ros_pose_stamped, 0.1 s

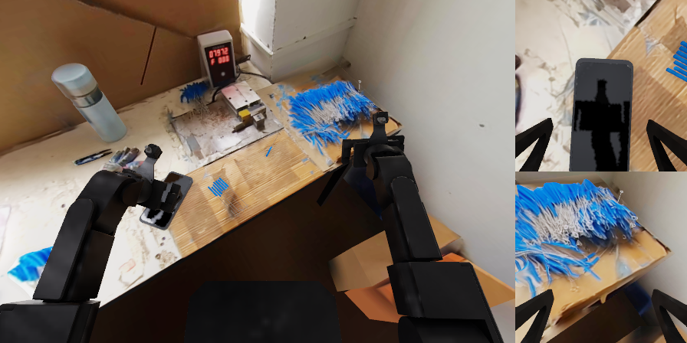R 610 -275 89, 84 -10 -53, -2 -99 16, 99. L 473 275 53, 40 -12 -91, -31 -95 -1, 99. Base. Camera 217 25 600, 50 0 -87, 0 -100 0
right_pose: {position: {x: 0.6099, y: -0.2752, z: 0.0885}, orientation: {x: 0.873, y: 0.029, z: 0.481, w: 0.074}}
right_gripper: {position: 0.0995}
left_pose: {position: {x: 0.4733, y: 0.2749, z: 0.0529}, orientation: {x: 0.965, y: -0.154, z: 0.210, w: 0.030}}
left_gripper: {position: 0.0990}
base: {forward: 0.0000, left: 0.0000, turn_left: 0.000}

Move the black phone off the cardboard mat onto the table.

right_pose: {position: {x: 0.6099, y: -0.2752, z: 0.0884}, orientation: {x: 0.873, y: 0.029, z: 0.481, w: 0.074}}
left_pose: {position: {x: 0.4722, y: 0.2723, z: 0.0490}, orientation: {x: 0.964, y: -0.159, z: 0.211, w: 0.033}}
base: {forward: -0.0001, left: 0.0000, turn_left: 0.000}
